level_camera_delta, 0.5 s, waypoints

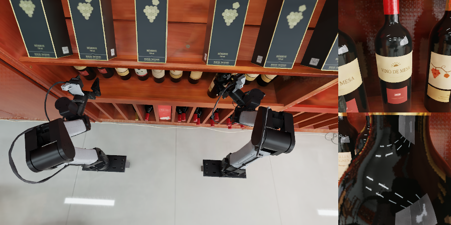R 266 678 420, -58 0 81, 81 -1 58, 71. L -382 663 401, 13 0 99, 99 0 -13, 90. Camera 837, 1 94 33, 100 -1 0

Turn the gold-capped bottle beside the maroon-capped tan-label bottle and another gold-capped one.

R497501496499498501479
